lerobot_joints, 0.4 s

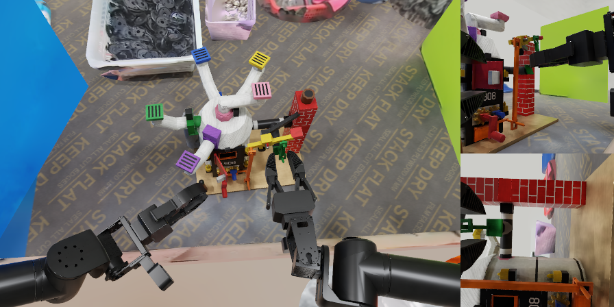R joints -54 -58 91 -134 125 5 74, 466 -114 167, 99 11 -12, -11 99 -4, 30. L joints 103 111 56 -127 -30 17 34, 397 68 128, 61 -79 0, 0 0 -100, 34. Camera 146 3 873, 42 0 -91, 0 -100 0
{"right_j1.pos": -53.9, "right_j2.pos": -57.9, "right_j3.pos": 90.9, "right_j4.pos": -134.1, "right_j5.pos": 125.4, "right_j6.pos": 5.3, "right_j7.pos": 73.8, "right_grip.pos": 32, "left_j1.pos": 102.6, "left_j2.pos": 110.7, "left_j3.pos": 56.4, "left_j4.pos": -126.8, "left_j5.pos": -29.9, "left_j6.pos": 16.6, "left_j7.pos": 34.5, "left_grip.pos": 36}

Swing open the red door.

{"right_j1.pos": -53.2, "right_j2.pos": -59.1, "right_j3.pos": 91.8, "right_j4.pos": -136.6, "right_j5.pos": 127.0, "right_j6.pos": 5.2, "right_j7.pos": 75.3, "right_grip.pos": 33, "left_j1.pos": 102.6, "left_j2.pos": 110.7, "left_j3.pos": 56.4, "left_j4.pos": -126.8, "left_j5.pos": -29.9, "left_j6.pos": 16.6, "left_j7.pos": 34.5, "left_grip.pos": 37}
